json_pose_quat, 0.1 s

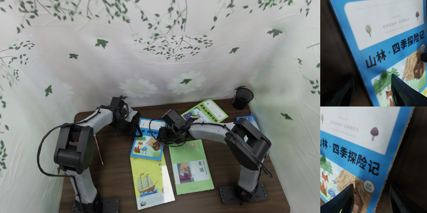R 281 3 26, 16 48 -86, 1 -88 -48, 50. L 322 134 27, -8 -52 -85, -44 -75 50, 53. Camera -87 30 919, 53 -3 -85, -9 -100 -2
{"right": {"position": [0.281, 0.003, 0.026], "rotation": [0.249, -0.965, 0.015, -0.079], "gripper": 0.050}, "left": {"position": [0.322, 0.134, 0.027], "rotation": [0.274, 0.934, -0.229, 0.023], "gripper": 0.053}}

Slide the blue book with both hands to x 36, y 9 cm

{"right": {"position": [0.283, 0.028, 0.038], "rotation": [0.274, -0.958, -0.002, -0.085]}, "left": {"position": [0.308, 0.110, 0.027], "rotation": [0.296, 0.924, -0.242, 0.010], "gripper": 0.052}}
